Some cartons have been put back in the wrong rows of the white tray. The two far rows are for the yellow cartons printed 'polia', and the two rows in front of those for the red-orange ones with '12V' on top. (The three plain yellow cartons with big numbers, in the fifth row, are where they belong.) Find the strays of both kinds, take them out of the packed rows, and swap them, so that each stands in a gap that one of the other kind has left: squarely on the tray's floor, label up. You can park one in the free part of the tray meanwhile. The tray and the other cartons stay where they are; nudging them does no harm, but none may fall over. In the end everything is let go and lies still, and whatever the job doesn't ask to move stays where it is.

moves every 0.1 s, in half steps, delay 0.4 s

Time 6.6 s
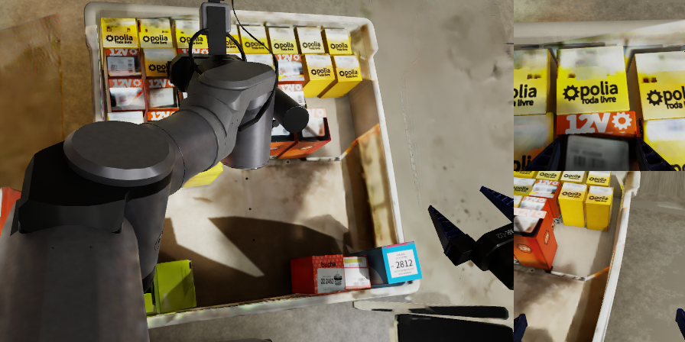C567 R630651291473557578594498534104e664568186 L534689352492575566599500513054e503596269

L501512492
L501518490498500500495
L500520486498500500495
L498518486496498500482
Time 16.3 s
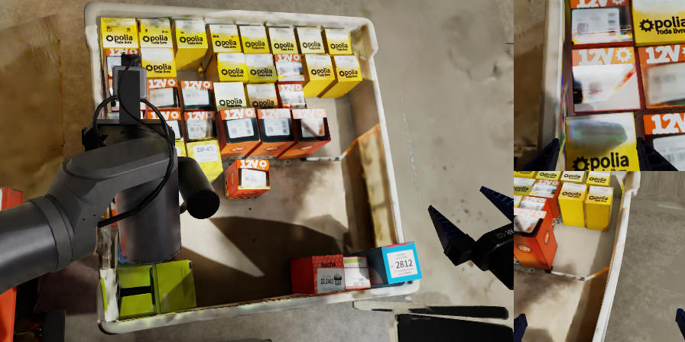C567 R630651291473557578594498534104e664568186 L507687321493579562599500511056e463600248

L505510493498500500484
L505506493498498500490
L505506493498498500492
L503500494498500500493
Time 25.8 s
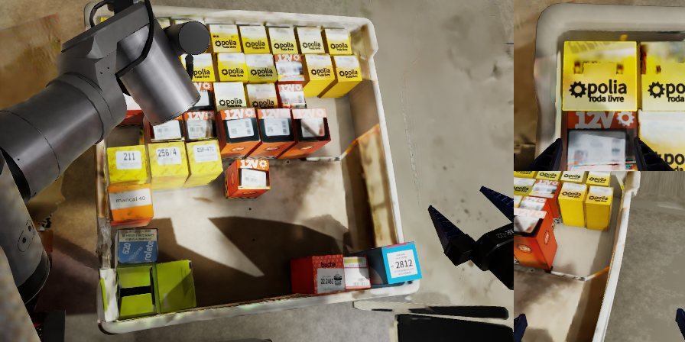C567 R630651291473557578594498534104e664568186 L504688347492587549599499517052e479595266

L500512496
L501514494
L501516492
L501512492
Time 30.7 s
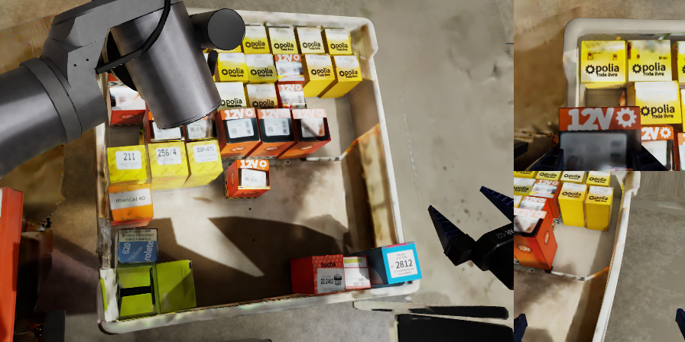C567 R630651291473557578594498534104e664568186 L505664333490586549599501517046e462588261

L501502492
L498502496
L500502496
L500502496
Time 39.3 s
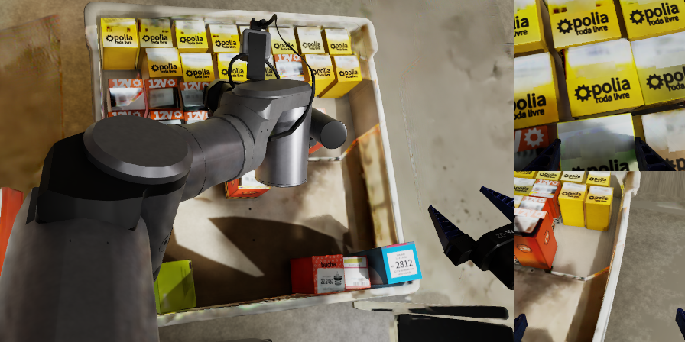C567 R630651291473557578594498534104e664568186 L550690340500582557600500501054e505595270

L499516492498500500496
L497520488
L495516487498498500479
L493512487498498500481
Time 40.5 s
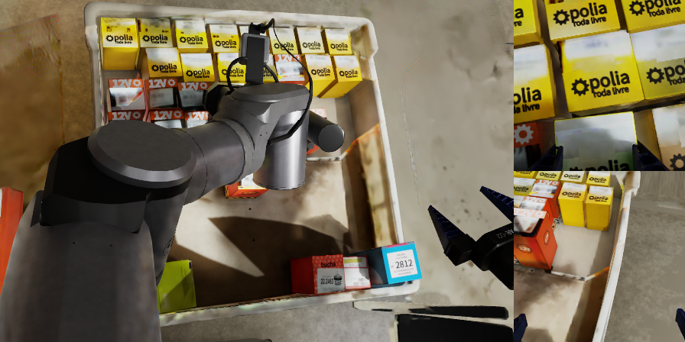C567 R630651291473557578594498534104e664568186 L550692339500583556600499501048e505595270

L508426503
L506426505
L508426503
L506426505
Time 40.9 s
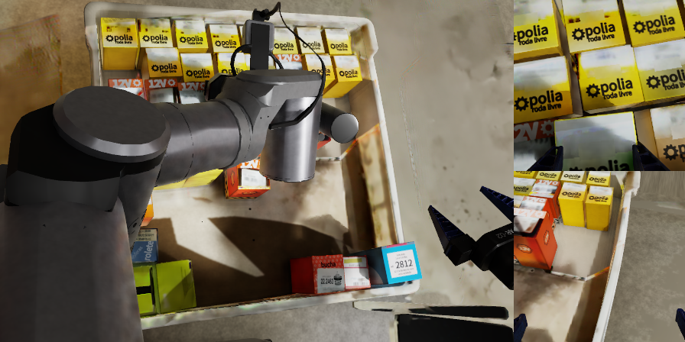C567 R630651291473557578594498534104e664568186 L549679339499583555600500502048e498590274

L493440507
L481452508
L485474504
L500488504
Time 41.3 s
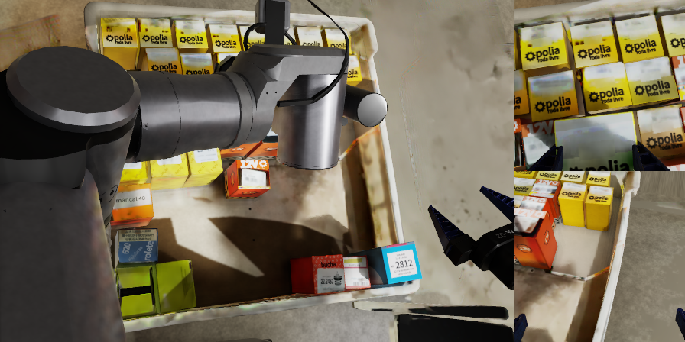C567 R630651291473557578594498534104e664568186 L549665339499583555600500502048e493584278

L504496502
L504496502
L504496502
L502496502
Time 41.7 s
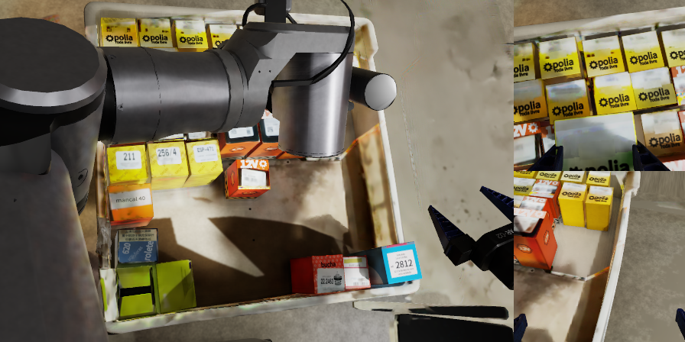C567 R630651291473557578594498534104e664568186 L546659339499583556600500502048e489581279

L502498502
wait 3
L483504508498500500490e487506494
L433520523496496496490e451526474
L361538535497490494490e411544448
L305548532498486500490e393546428
L301540520502488504490e406536425
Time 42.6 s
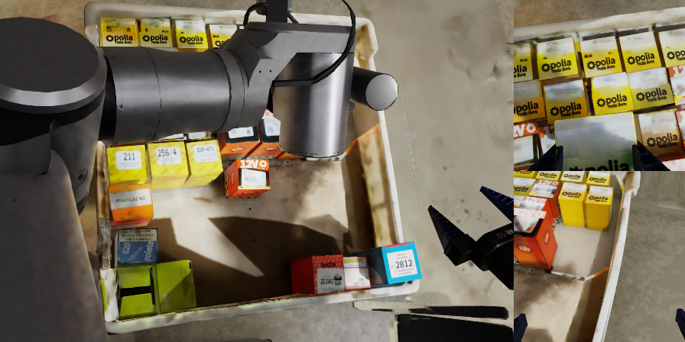C567 R630651291473557578594498534104e664568186 L547659340500583556600499501048e487582278

L356526506502492504490e438522445
L442512497e477510475
L496504500
hold
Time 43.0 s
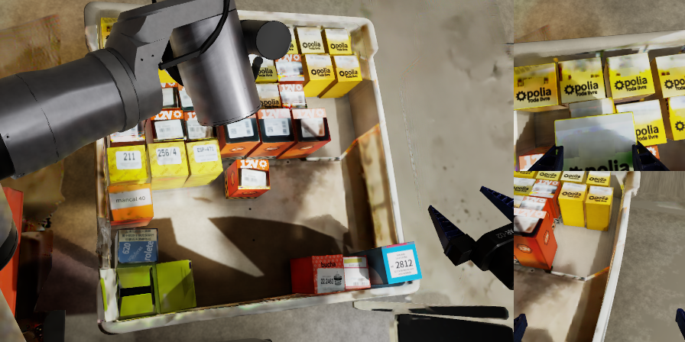C567 R630651291473557578594498534104e664568186 L512666347497583556600499507047e472588268

hold
hold
hold
L502506500
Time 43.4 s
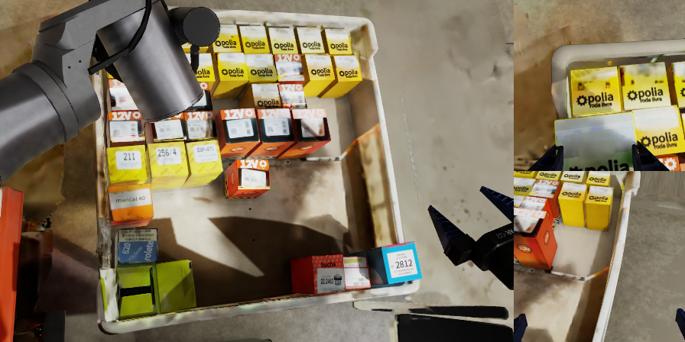C567 R630651291473557578594498534104e664568186 L504667347496583556600500508047e466590262

L504510500
L502536500
L500564498
L495568493
L494566495
L496568500
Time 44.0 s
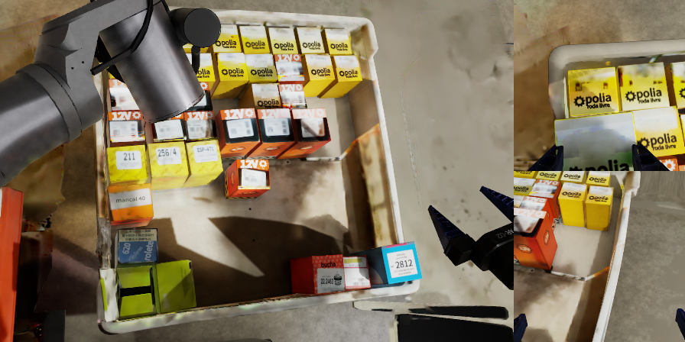C567 R630651291473557578594498534104e664568186 L505669348496583556600499508047e467591262

L497568494
L494548495
L496532498
L496516500500500502514
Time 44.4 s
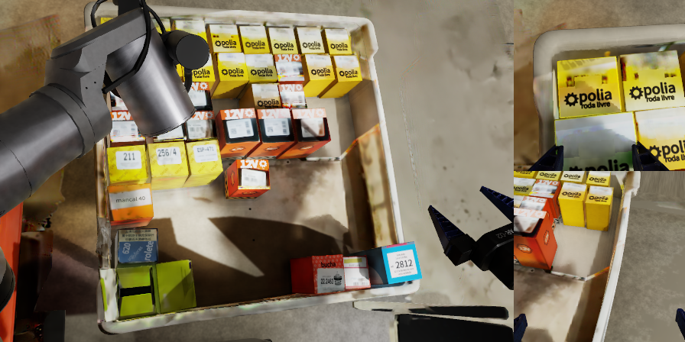C567 R630651291473557578594498534104e664568186 L505684348496583556600499508047e473596262

L498504498500500502510
L500500498500500500505
hold
L500494498
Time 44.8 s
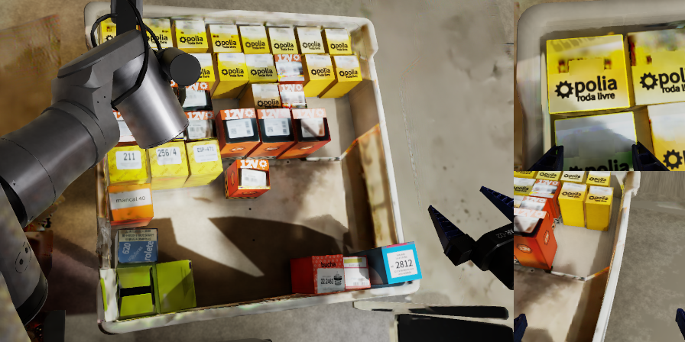C567 R630651291473557578594498534104e664568186 L505691348495583556600500508051e478598262

L500486498
L498476498
L500468498
L495470493498500500514
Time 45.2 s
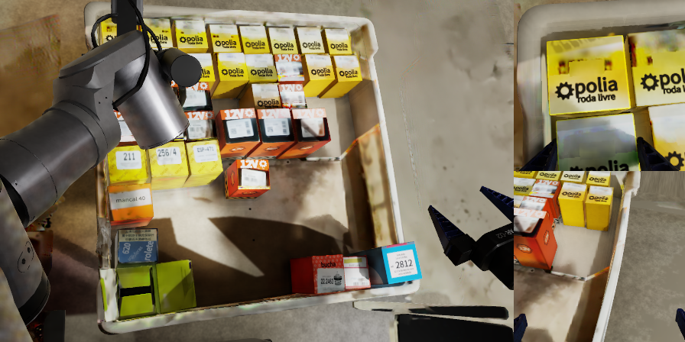C567 R630651291473557578594498534104e664568186 L505690348495583556600500508057e477598262

L491474489498500500514
L491486493500500500507
L499498494
L498502496
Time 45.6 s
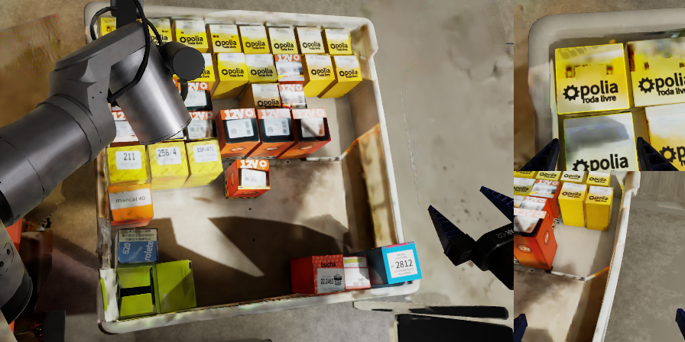C567 R630651291473557578594498534104e664568186 L504686347495583556600500508060e474597261

hold
hold
hold
hold
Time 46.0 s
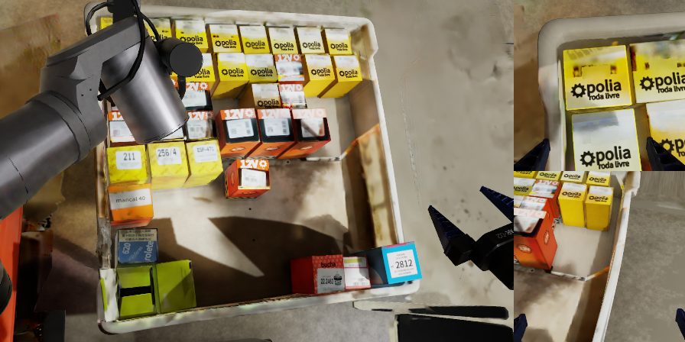C567 R630651291473557578594498534104e664568186 L503683346496583556600500508070e471596260

hold
L495498493e494502495
L482490480498498498500e476502481
L464478466496498496500e456500463
L451464456e439498449
L443452451e435492438
L445442450e435486436
L449440454502504500500e442482439
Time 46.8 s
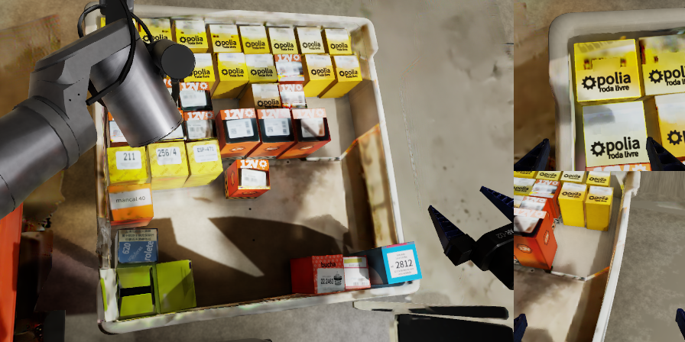C567 R630651291473557578594498534104e664568186 L499681342496584554600499509070e466595256

L462446463504506502500e455482451
L477466475e473486469
L495486489e491494489
hold
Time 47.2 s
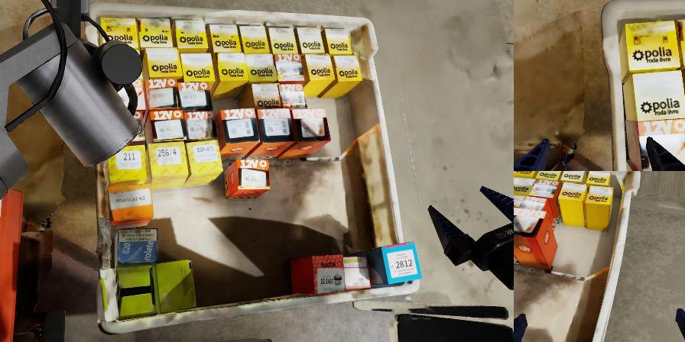C567 R630651291473557578594498534104e664568186 L488671334496584554600499509070e455594246

hold
hold
hold
R502502502e500504502
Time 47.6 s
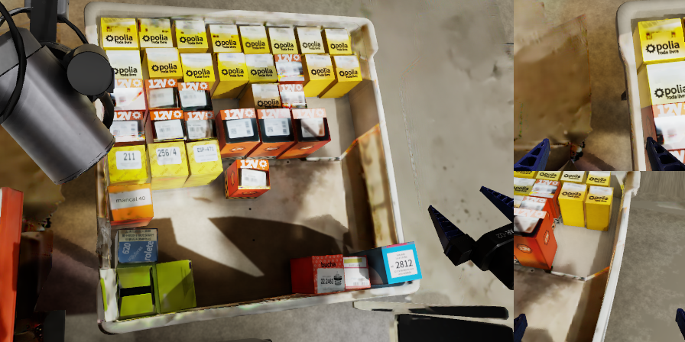C567 R630651291473557578594498534104e664568186 L484665330497583556600500507070e450591240

R507510511498504500500e497514506
R513522524498508498500e497530512
R516532534498510498500e494544519
R519540542494512499500e491556527
R516546552494514501500e488566537
R507550563494516501500e484574549
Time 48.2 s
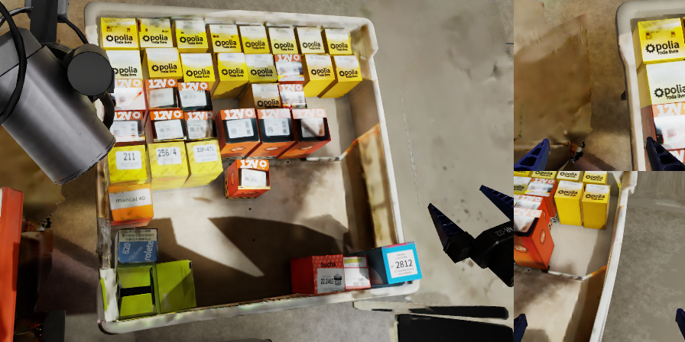C567 R632653293475558578595497532104e663570187 L484665329497583556600500507070e450591240

R496556570490516503500e479578562
R481554578489514505500e473580575
R466550583487512505500e468576585
R450546585485510506500e461570596
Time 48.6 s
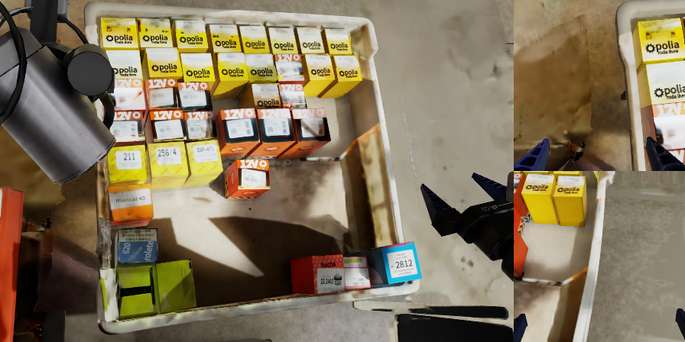C567 R635663304484562577598498521104e660584196 L484665329497583556600500507070e450591240

R432536589485508506500e456562608
R416528587485506506500e449550613
R404514586483500504500e445538616
R396502579484498500500e440524618
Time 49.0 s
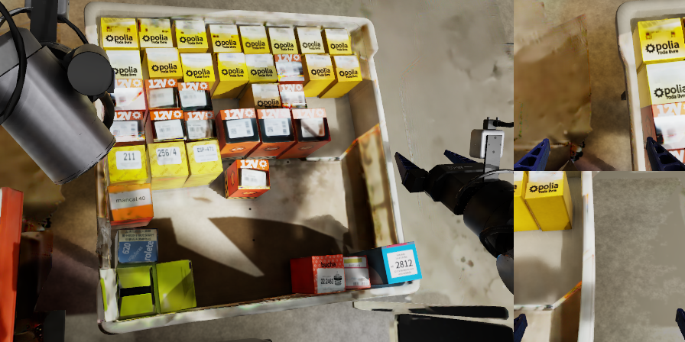C567 R629675320489569571599503512104e654599212 L484665329497583556600500507070e450591240

R393488572486496500500e437512614
R394480562486492498500e436500605
R401472553487492494500e436490599
R408464544489492493500e438482588
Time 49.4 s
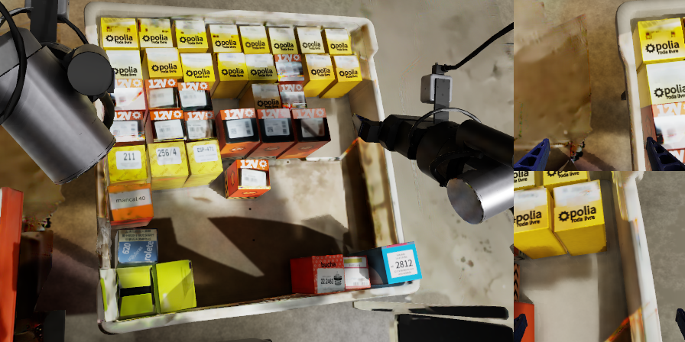C567 R611679337489577562599507508104e643608235 L484665329497583556600500507070e450591240

R422462535491494493500e443478574
R436464529493494491500e451476561
R449468520495494491500e460478548
R462474514497496494500e472484533
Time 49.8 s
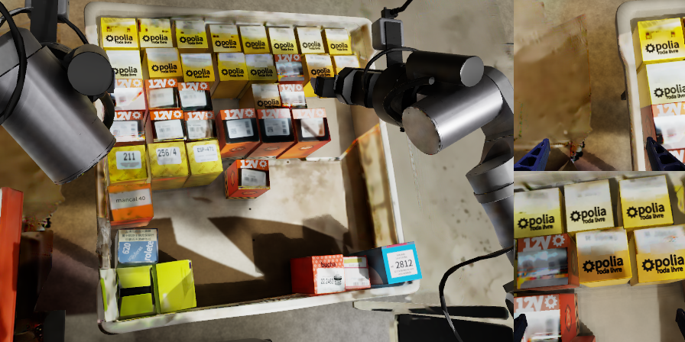C567 R590674347489584553599505513104e630607255 L484665329497583556600500507070e450591240

R479486508e484490518
R492494503e495496506
hold
hold
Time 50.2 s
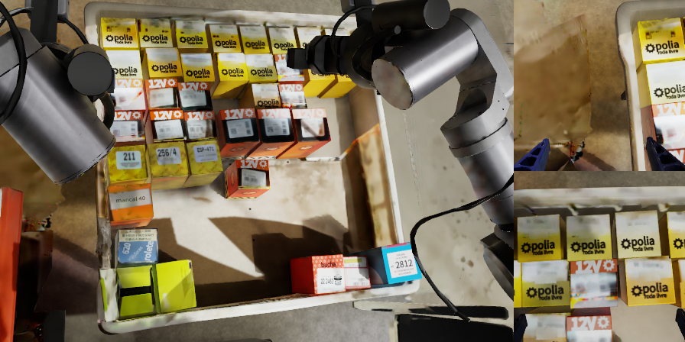C567 R579667352491587549599501516104e622604266 L484665329497583556600500507070e450591240

hold
hold
R494504499e502498502
R482516500502496500500e505492511
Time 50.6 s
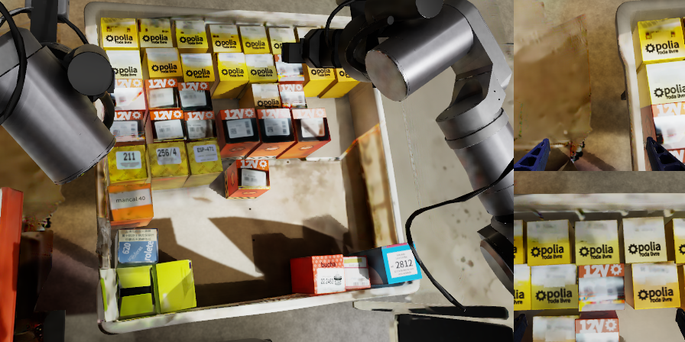C567 R578666352492587549599500516104e620602268 L484665329497583556600500507070e450591240

R472530501502492502500e508482519
R476544499500492500500e509474527
R492550499e511470531
R514554502e513468530
R532548506498502496500e511470525
R539536508498506496500e508476519
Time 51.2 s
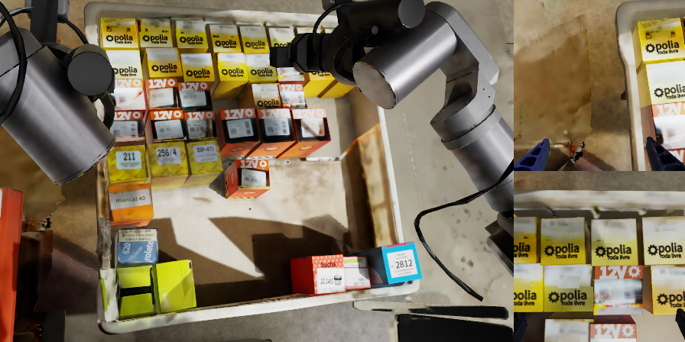C567 R573671352489586549598502519104e621600270 L484665329497583556600500507070e450591240

R529520509e507484513
R516508504e506494505
R504502502
hold
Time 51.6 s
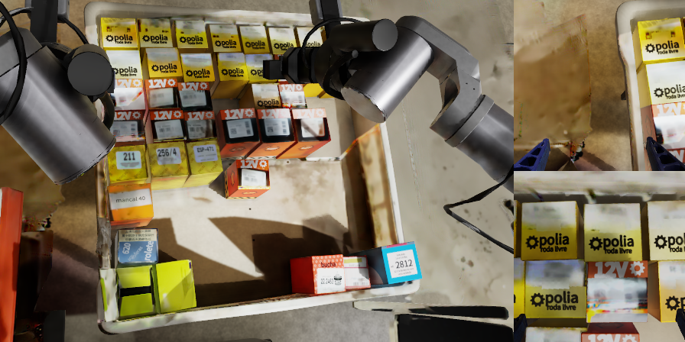C567 R577682352490587549598501518104e624594276 L484665329497583556600500507070e450591240

hold
hold
hold
R498500504502500500460
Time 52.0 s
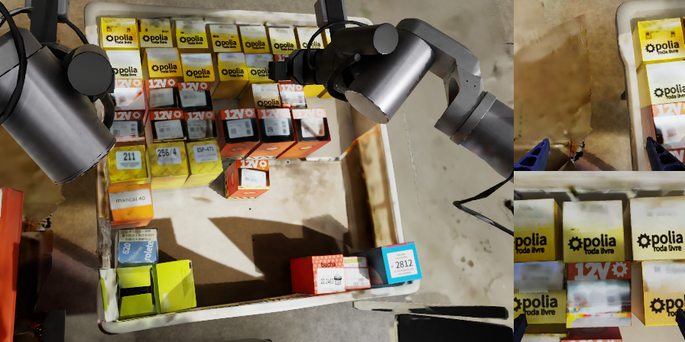C567 R579683353491587549598500518104e624593277 L484665329497583556600500507070e450591240

R499500508502500500460
R499502506500500500463
R499502508500500500482
R499502510500500500493
R501502508
